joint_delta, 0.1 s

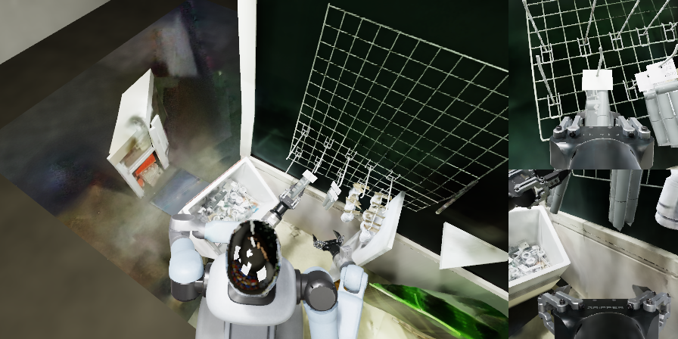R joints -110 78 71 135 17 -32 -40, 300 -325 556, 78 23 -58, 27 -96 -2, 104. L joints 13 -69 63 -103 -24 -8 -52, 468 -199 705, 75 -61 26, -57 -79 -22, 40. Camera -115 -4 1821, 51 2 -86, 7 -100 1

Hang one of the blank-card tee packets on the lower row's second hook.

L497494497514497495505493
